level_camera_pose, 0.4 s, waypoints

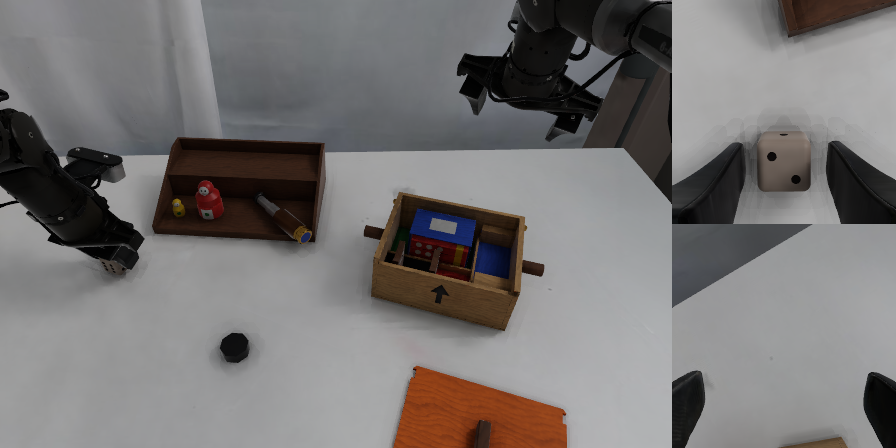R 232 303 540, 17 85 50, 86 12 -50, 91. L -313 454 442, 10 96 24, 93 -1 -36, 48. Camera 485, -1 67 74, 100 1 0
R558576385517585550586512450091 L422613361510596524593499464048

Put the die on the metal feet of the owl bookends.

R558576385517585550586512450090 L422617360510596524593499463050
